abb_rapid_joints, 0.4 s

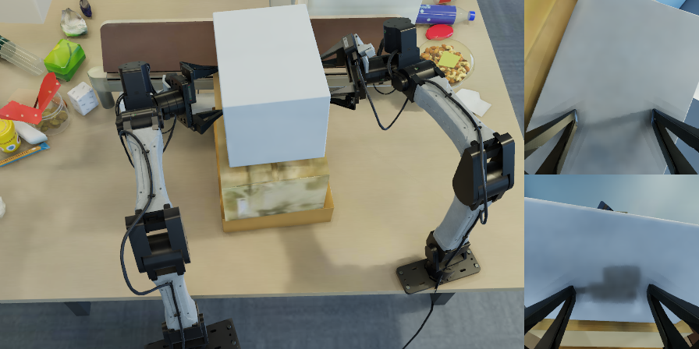R joints 6 93 87 -20 -72 -27, 379 -113 362, 19 97 -13, 98 -18 5, 97. L joints -5 104 102 -33 69 -83, 421 115 355, 21 -96 -19, 45 -8 89, 98. Camera -350 255 1276, 50 -16 -85, -30 -95 0
T_ROB_R: MoveAbsJ [5.5,92.6,87.0,-19.8,-72.0,-27.1], vmax, fine, tool0;
T_ROB_R: g_MoveTo 97.2;
T_ROB_L: MoveAbsJ [-5.2,103.6,102.5,-33.2,69.4,-82.8], vmax, fine, tool0;
T_ROB_L: g_MoveTo 98.2;

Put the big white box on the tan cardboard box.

T_ROB_R: MoveAbsJ [3.8,90.6,85.1,-22.6,-72.7,-27.1], vmax, fine, tool0;
T_ROB_R: g_MoveTo 97.7;
T_ROB_L: MoveAbsJ [-3.3,108.9,110.5,-42.8,68.9,-75.4], vmax, fine, tool0;
